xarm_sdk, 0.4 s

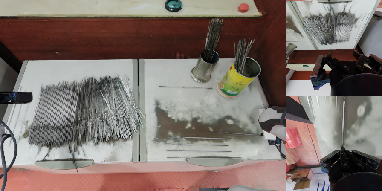R 305 -606 41, -1 -3 -100, 100 -10 -1, 3. L 347 397 402, 48 -2 -88, 1 100 -1, 88. Camera 79 6 918, 46 -2 -89, -2 -100 1
right.set_servo_cartesian([305.1, -606.5, 40.9, -179.3, 2.0, 84.4])
right.set_gripper_position(27)
left.set_servo_cartesian([347.4, 396.8, 401.6, -179.0, 28.5, -179.8])
left.set_gripper_position(848)

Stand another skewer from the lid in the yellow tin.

right.set_servo_cartesian([343.7, -584.3, 144.8, -183.1, 15.8, 90.1])
right.set_gripper_position(0)
left.set_gripper_position(849)
